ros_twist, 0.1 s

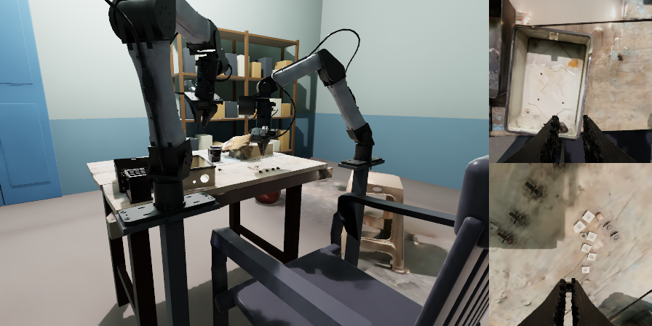R 225 -62 61, 2 0 -100, 77 64 1, 8. L 203 215 185, 36 -1 -93, -6 -100 -1, 22. Camera -519 575 245, 78 -58 -23, -59 -81 0

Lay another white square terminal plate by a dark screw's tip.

right_twist: {linear: {x: -0.067, y: -0.005, z: 0.000}, angular: {x: -0.02, y: 0.00, z: 0.69}}
right_gripper: {position: 0.000}
left_twist: {linear: {x: 0.000, y: 0.000, z: 0.000}, angular: {x: 0.00, y: 0.00, z: 0.00}}
left_gripper: {position: 0.021}
